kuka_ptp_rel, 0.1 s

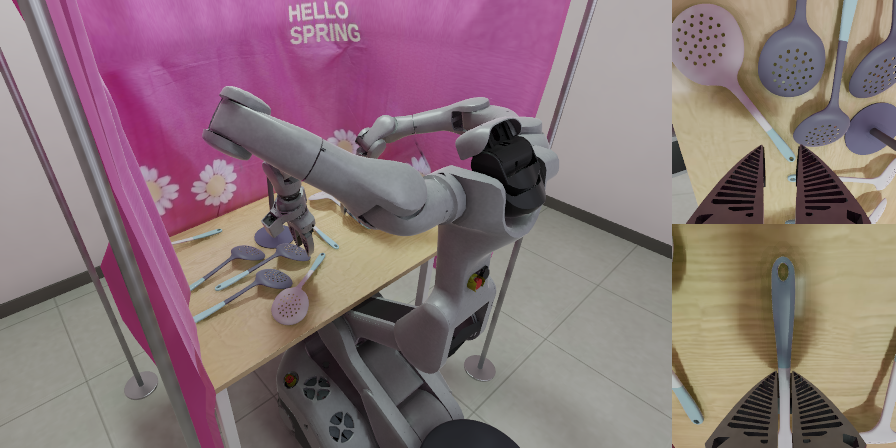R joints -1 -48 -99 -88 -45 37 52, 622 -199 36, 36 0 -93, -1 100 -1, 15. L joints -49 43 148 -124 110 -31 20, 452 119 114, 14 -26 -95, 99 4 14, 43. Camera -391 696 897, 63 -53 -57, -64 -77 0

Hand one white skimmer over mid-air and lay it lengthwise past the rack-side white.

R: PTP_REL {A1 -0.15, A2 0.12, A3 -0.05, A4 0.28, A5 -0.21, A6 -0.08, A7 -0.22}
R: GRIP(0.0)
L: PTP_REL {A1 0.09, A2 -0.08, A3 -0.06, A4 -0.04, A5 -0.16, A6 -0.15, A7 -0.24}
L: GRIP(44.4)
